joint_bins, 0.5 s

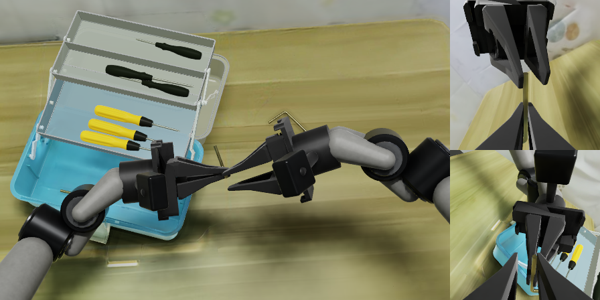R joints -29 40 -43 -84 14 -40 -63, 428 -11 192, -16 92 -35, 83 32 47, 17. L joints -17 31 -36 -72 16 -53 -53, 448 5 162, 7 -100 -2, -87 -5 -49, 4. Camera 183 11 879, 38 -2 -92, -4 -100 0

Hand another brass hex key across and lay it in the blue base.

127 132 128 127 131 127 128 55 128 130 129 129 132 126 124 0
